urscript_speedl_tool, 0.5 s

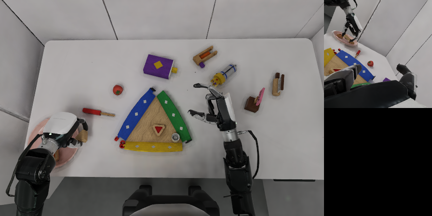R 82 681 252, -97 4 23, 18 -55 82, 74, tips -14 105 173, -12 202 168, -14 119 104, -35 126 109, -55 129 107. L -308 780 159, 13 98 -13, 20 10 98, 41, tips 3 118 176, 1 182 172, 10 120 106, 31 124 110, 49 127 105. Camera 849, -3 95 32, 100 3 0

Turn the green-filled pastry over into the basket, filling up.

speedl(in_tool([0.024, 0.005, 0.058, 0.31, -0.23, -0.45]), a=5) # right
rq_move(93) # right
set_thumb([0.001, 0.008, 0.000]) # right
set_index([0.001, -0.008, 0.001]) # right
set_middle([0.000, 0.000, 0.000]) # right
set_ring([0.000, 0.000, 0.000]) # right
set_little([0.000, 0.000, 0.000]) # right
speedl(in_tool([-0.101, 0.057, -0.024, 0.09, -0.65, 0.16]), a=5) # left
rq_move(170) # left
set_thumb([0.000, 0.000, 0.000]) # left
set_index([0.000, 0.000, 0.000]) # left
set_middle([0.000, 0.000, 0.000]) # left
set_ring([0.000, 0.000, 0.000]) # left
set_little([0.000, 0.000, 0.000]) # left
